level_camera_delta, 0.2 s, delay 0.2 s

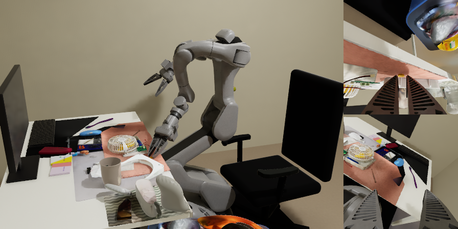R -134 593 2092, -72 63 -28, -60 -36 72, 119. L -101 798 1580, -46 58 -67, 82 0 -57, 21. Camera 820, 0 34 94, 100 0 0

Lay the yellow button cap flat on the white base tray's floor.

L496500499500501501499
